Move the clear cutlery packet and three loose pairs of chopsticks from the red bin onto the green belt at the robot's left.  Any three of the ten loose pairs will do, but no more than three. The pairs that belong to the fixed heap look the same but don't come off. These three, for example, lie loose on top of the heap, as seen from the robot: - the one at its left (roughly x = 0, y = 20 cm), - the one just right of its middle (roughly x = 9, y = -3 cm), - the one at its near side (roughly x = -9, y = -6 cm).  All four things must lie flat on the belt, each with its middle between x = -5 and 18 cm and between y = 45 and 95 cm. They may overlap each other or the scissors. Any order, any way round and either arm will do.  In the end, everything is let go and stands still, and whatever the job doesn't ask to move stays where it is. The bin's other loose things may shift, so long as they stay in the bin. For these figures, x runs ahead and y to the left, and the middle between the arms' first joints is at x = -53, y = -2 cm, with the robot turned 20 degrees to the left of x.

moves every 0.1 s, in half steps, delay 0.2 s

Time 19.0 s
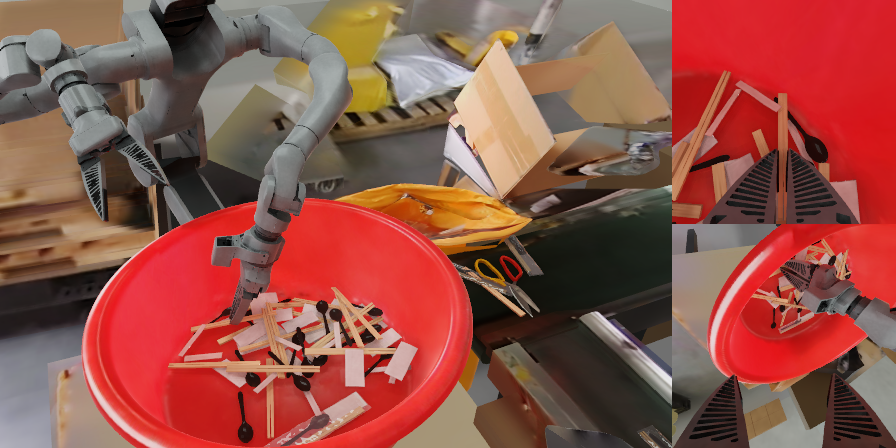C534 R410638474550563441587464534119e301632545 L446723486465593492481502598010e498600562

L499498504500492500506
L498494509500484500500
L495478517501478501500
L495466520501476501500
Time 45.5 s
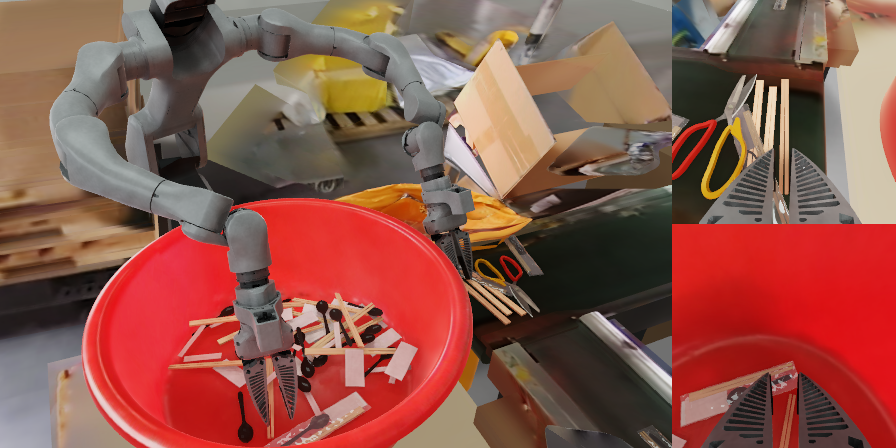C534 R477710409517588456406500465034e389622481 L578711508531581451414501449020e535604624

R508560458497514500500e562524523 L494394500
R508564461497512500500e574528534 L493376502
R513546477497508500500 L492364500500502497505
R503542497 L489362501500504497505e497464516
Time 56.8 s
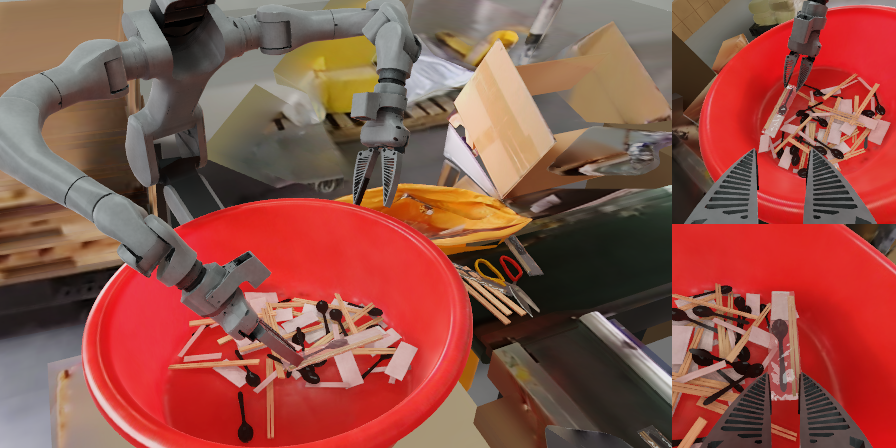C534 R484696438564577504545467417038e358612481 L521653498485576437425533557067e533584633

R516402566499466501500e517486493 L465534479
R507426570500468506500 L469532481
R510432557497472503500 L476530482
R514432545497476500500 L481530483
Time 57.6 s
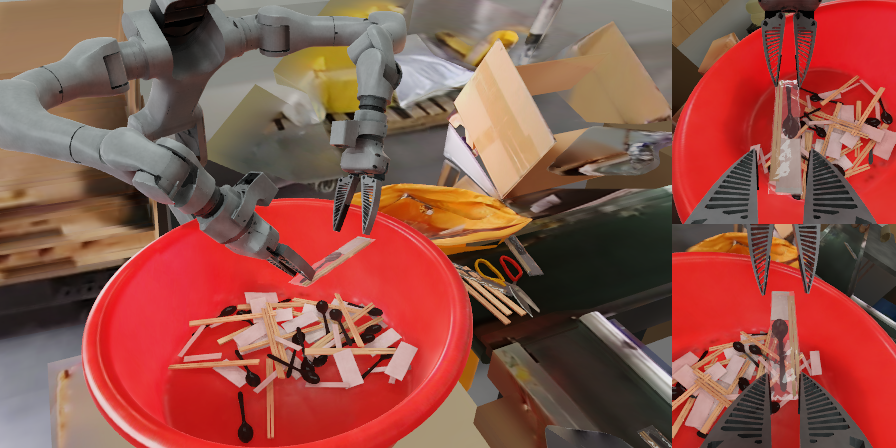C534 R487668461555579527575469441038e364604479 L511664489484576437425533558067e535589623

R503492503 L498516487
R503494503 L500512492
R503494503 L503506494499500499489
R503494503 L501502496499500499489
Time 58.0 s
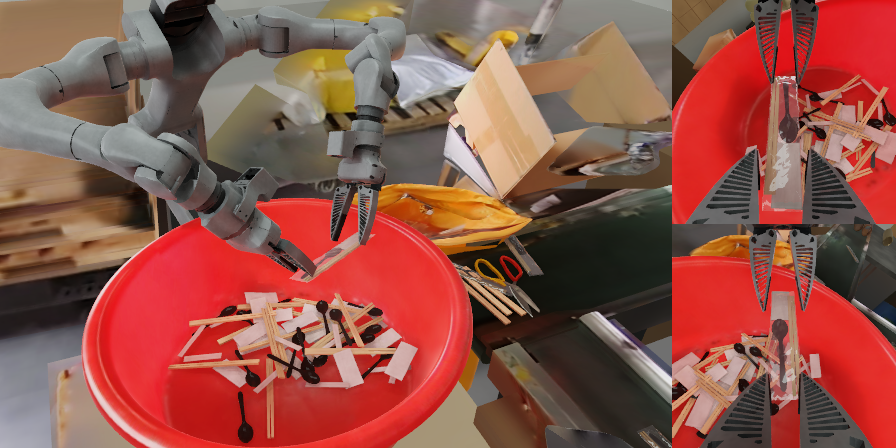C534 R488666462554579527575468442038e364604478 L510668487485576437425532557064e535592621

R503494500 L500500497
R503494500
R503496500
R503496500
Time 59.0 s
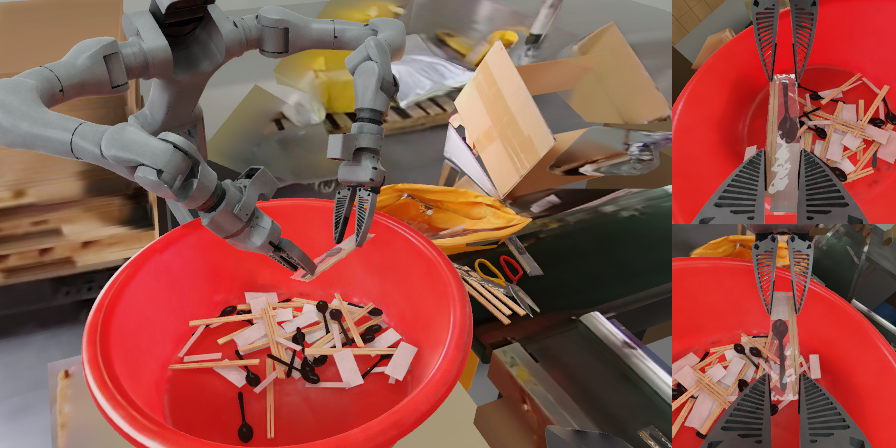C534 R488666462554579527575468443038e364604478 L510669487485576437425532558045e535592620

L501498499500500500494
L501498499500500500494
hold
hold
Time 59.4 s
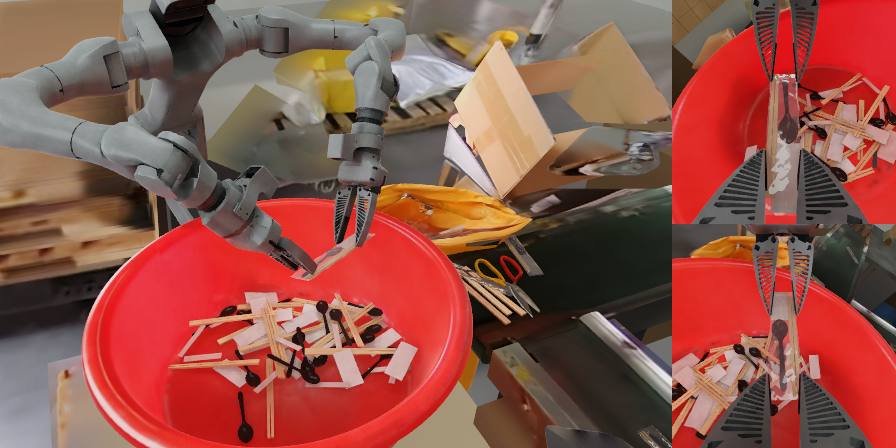C534 R488666462555579527575468443038e364604478 L510669487485576437425532558043e535592620

hold
L500498500500500500507
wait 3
R500500500500500500512
R500500500500500500512
R500500497500500500519
R500502497500500500514
R496494496500500500508
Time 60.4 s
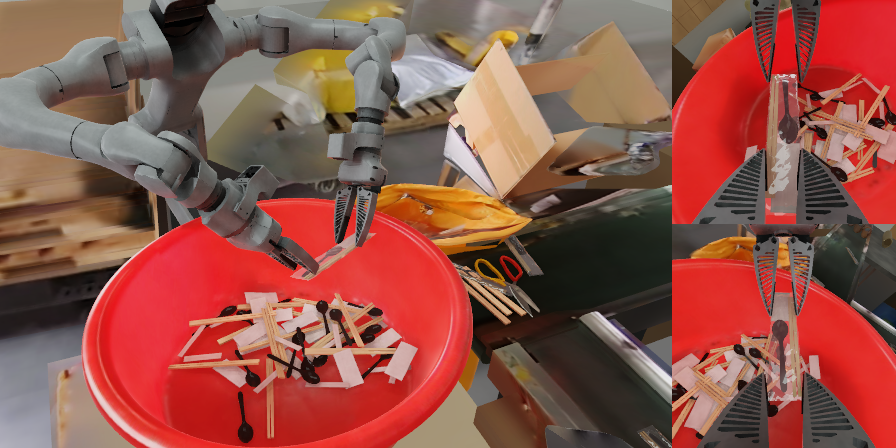C534 R488665462555579527575468443051e364604478 L510668487485576437425532558043e535592620

R488488495
R477468487500502500505 L506494503499494501500
R469452483500500500505 L512488505500490503500
R466446481500500500506 L528478517502478507500
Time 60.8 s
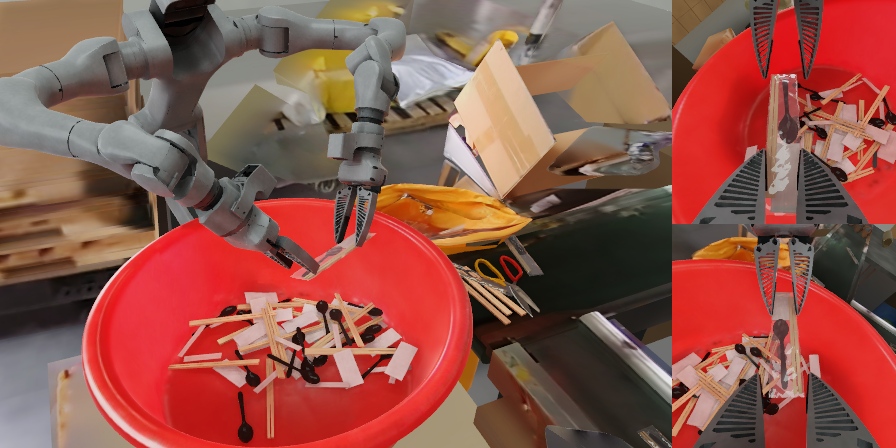C534 R486664462554579528575468443062e363603479 L510668486485576437425533557043e535592620

R466446478499502499505 L542462522500468508500
R475460480 L566456535502458510500
R484474488 L580454542504450514500
R493486493e496482502 L600464547504446514500
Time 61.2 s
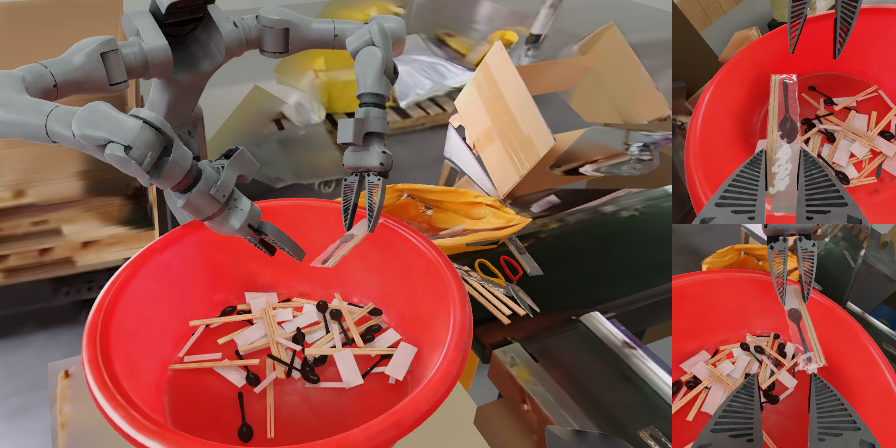C534 R480654459554579527575468443068e360600479 L517660489493575434414529542043e535591624

R497492495e499482501 L615476549505446515500
R504490493 L622490550505450515500e497486521
R503496497 L629496548505452512500e496476523
L637484542499452510500
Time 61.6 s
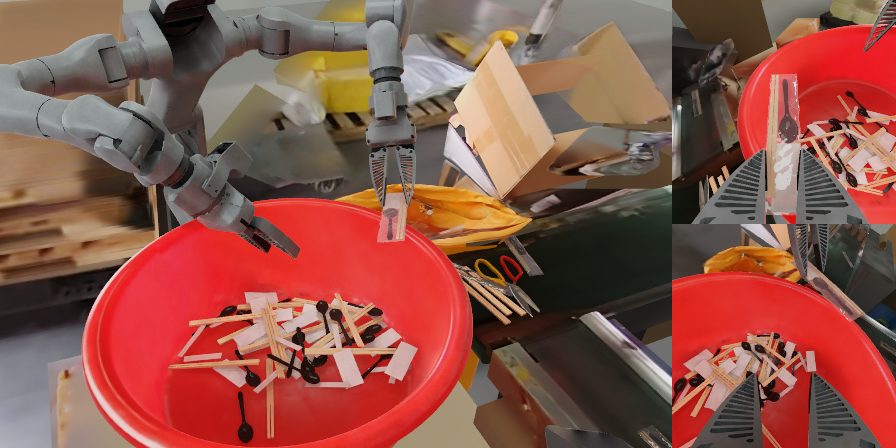C534 R478652458555579527575468442068e359598480 L536651497509576435402518508043e535591628

L635486538498454511500
R499504499 L631502542501456511500
R499504499e501484501 L631508542501458511500
Re501482501 L627520541499462510500e499484499
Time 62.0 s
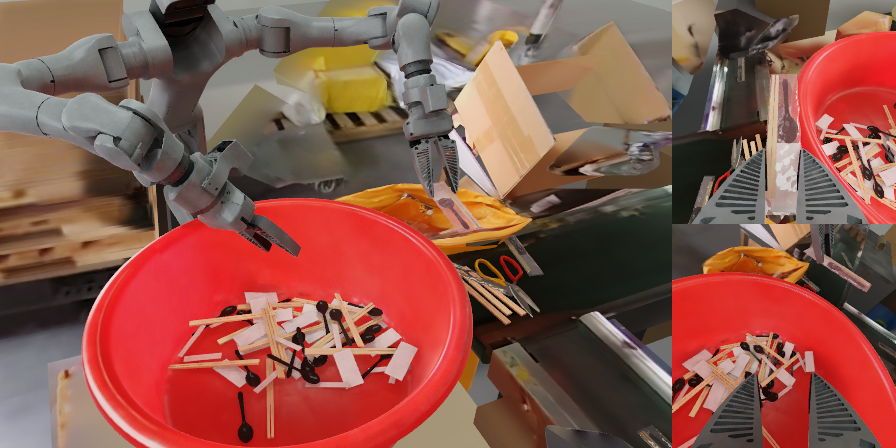C534 R478651458555579527575468442068e359597480 L562650506523578442404510475043e534588631

R505484494 L621530538499466510500e500486494
R504492496 L621534536497472506500
R500500497 L615554536499478504500
L598582534502484504500
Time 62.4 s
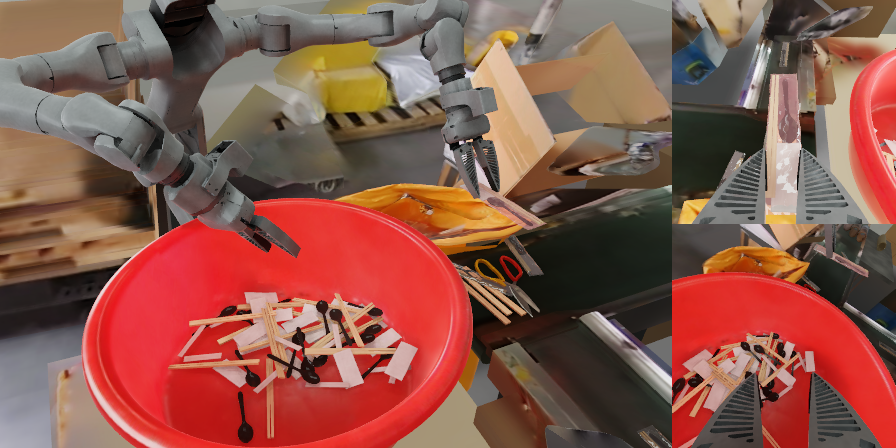C534 R478651458555579527575468442068e358596480 L587656515531580449412504452043e534586630

L590596532500490503500
L581606529
Re501484501 L578608530
Re501482501 L572608527
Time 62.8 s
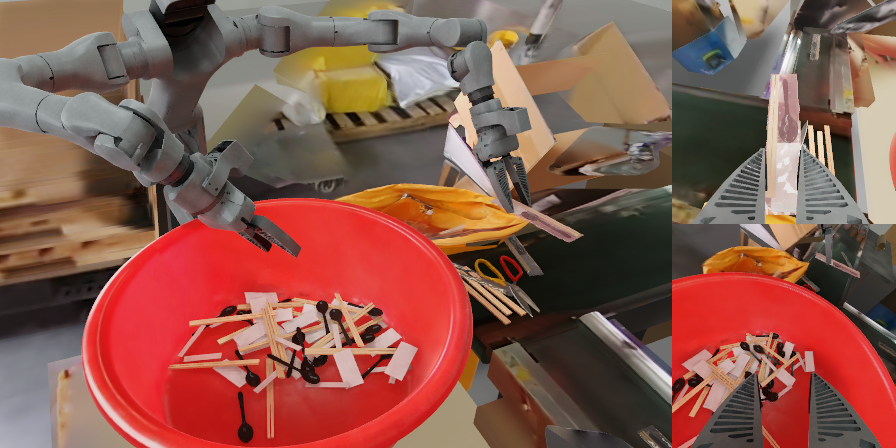C534 R479651458555579527575468442068e358595480 L607671521535581452417502444043e534590626

R507486495 L567608525
R504494498 L549608520
L535606515
L516592509
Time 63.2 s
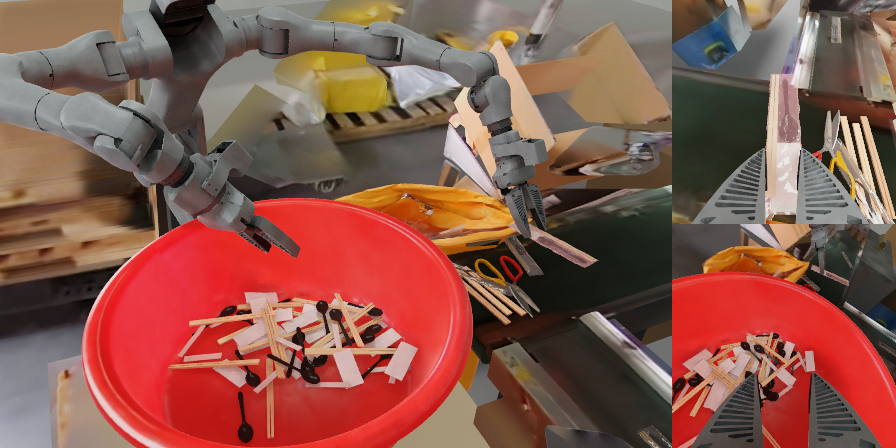C534 R478652458555579527575468442068e358593480 L622692526535580452418502443043e535596619

L506578505
L500556503
Re501484501 L499538504
Re501482501 L499520501501500501514
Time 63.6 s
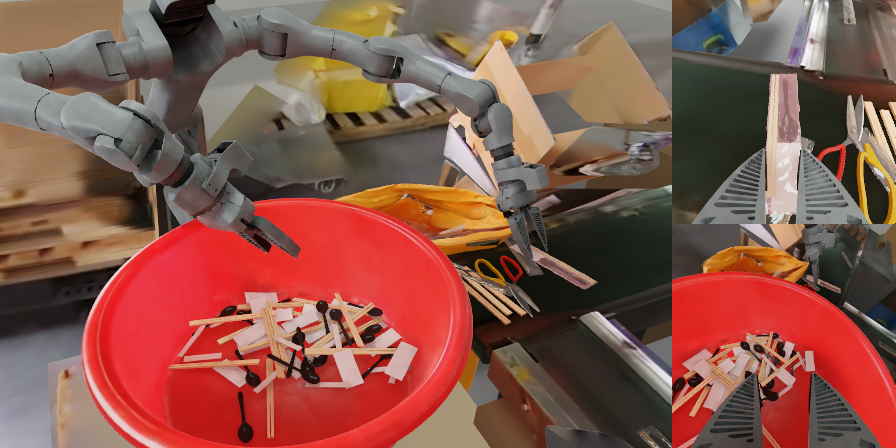C534 R478652457555579527575468442068e358593480 L626708528535580452418501443043e534603610

R504486496 L500510503501500501505
R503492497 L501504501501500499506e500506506
Le502506510
L495514509
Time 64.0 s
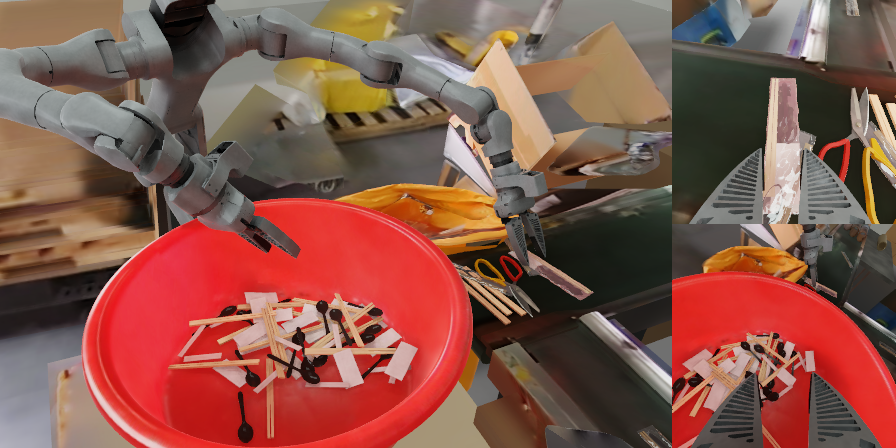C534 R478652458555579527575468442068e358591480 L626711527534581452418501443051e533605607

L498510509
L497508506
L497508506
L497506506
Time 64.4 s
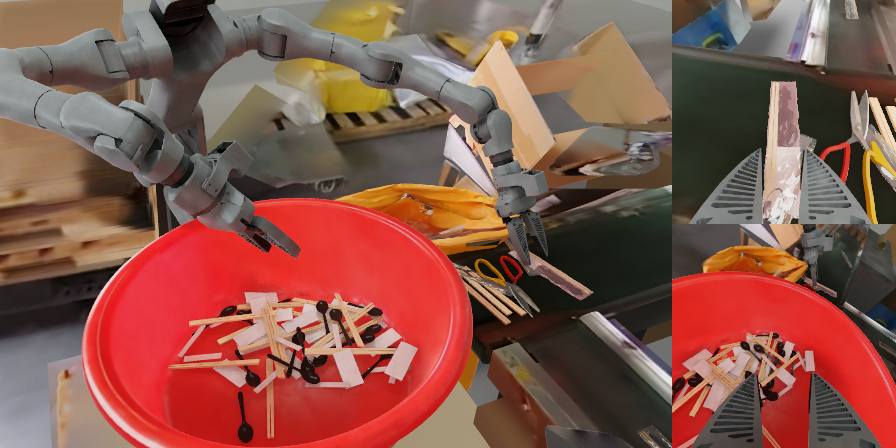C534 R478652457555579527575468442068e358591480 L626711527535580452418502443052e533605609

L497508506
L499508507
L499506507
L499506507
L497506506
L497506506
L497508506
L497508506
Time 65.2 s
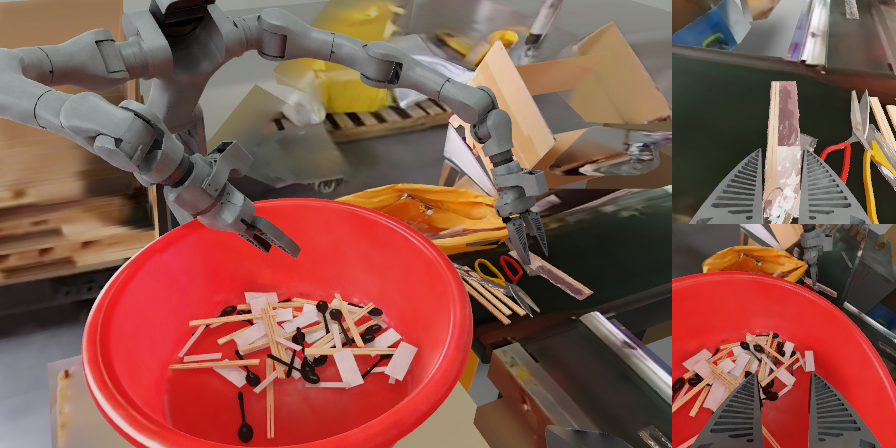C534 R478652457555579527575468442068e358591480 L626711527535580452418502443052e533605609

L497496503
L497484503
L497450500
L494426497
L493414496
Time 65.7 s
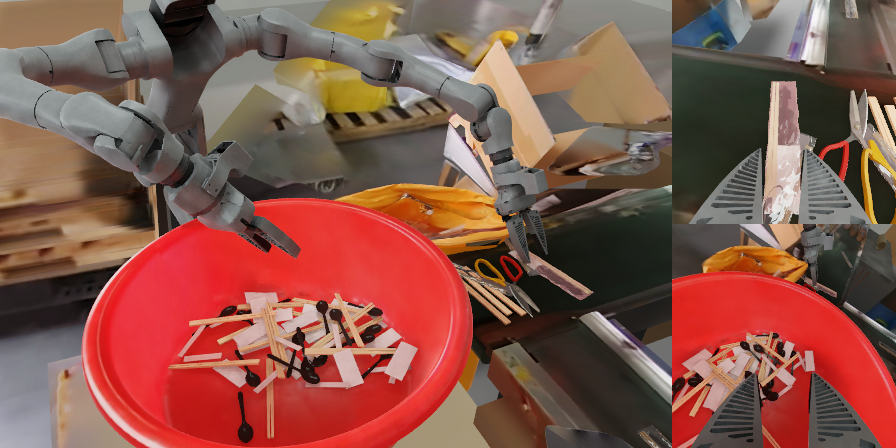C534 R478652457555579527575468442068e358591480 L625709528535581453418502443052e534604611

L491416498
L494438497
L497458497
L497482500
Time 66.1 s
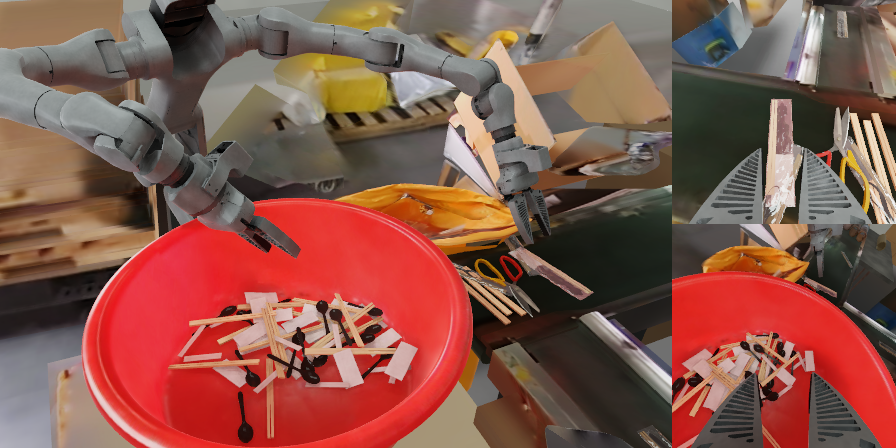C534 R478652457555579527575468442068e358591480 L624695527535581453418502443052e535598616

L497494500
hold
hold
hold
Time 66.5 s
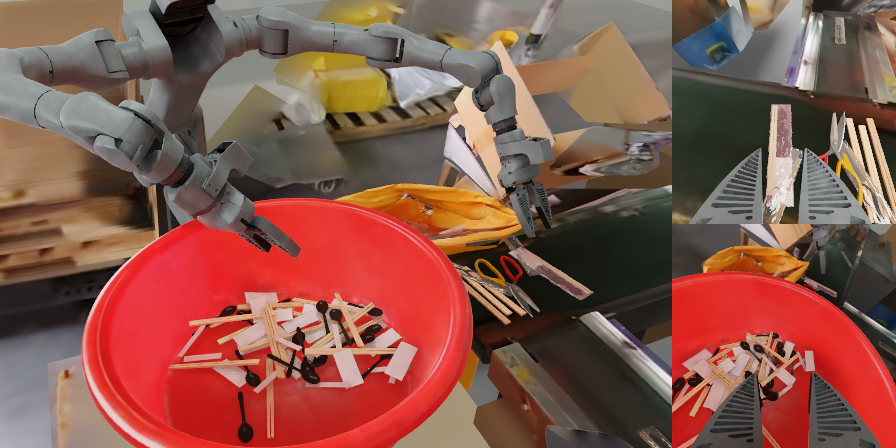C534 R478652457555579527575468442068e358591480 L624689527535581452418502443052e535595617

hold
hold
hold
hold
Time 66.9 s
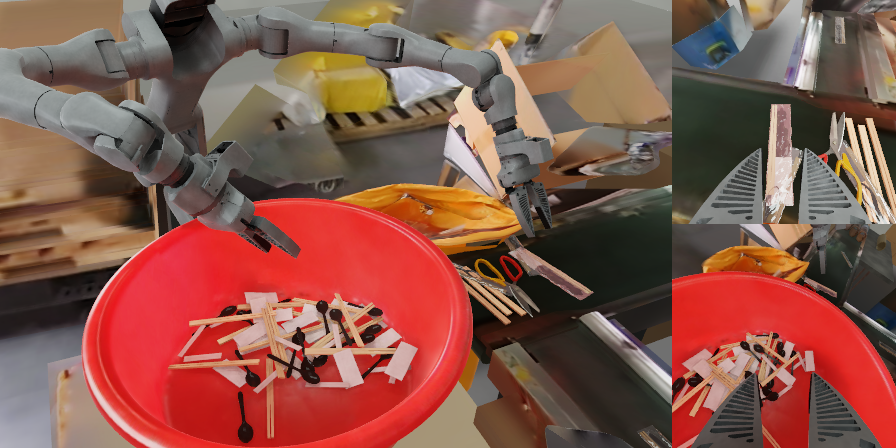C534 R478652457555579527575468442068e358591480 L623689527535581452418502443052e535595617

hold
hold
hold
hold
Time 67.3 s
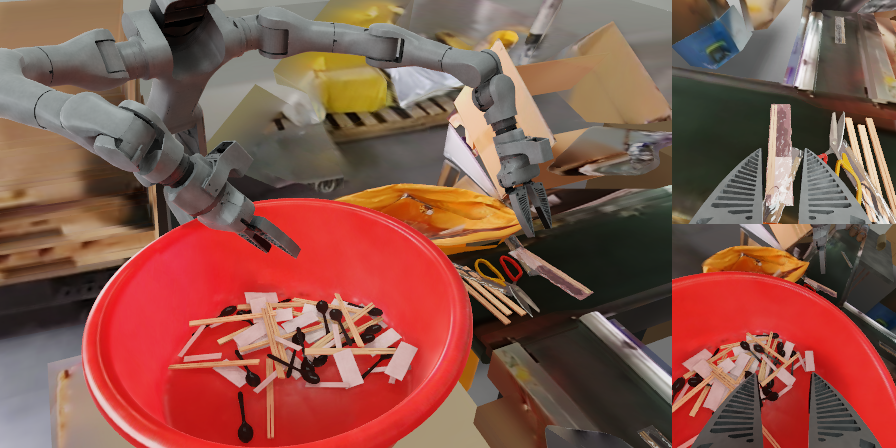C534 R478652457555579527575468442068e358591480 L623689527535581452418502443052e535595617

hold
hold
hold
hold
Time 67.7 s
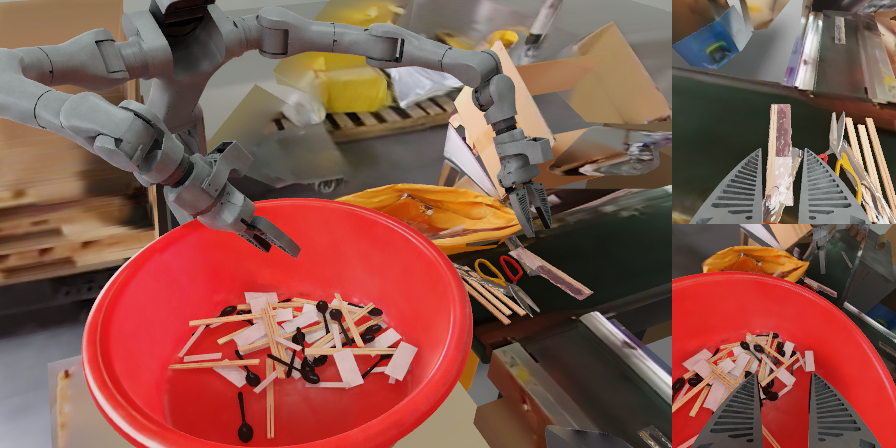C534 R478652457555579527575468442068e358591480 L623689527535581452418502443052e535595617

done
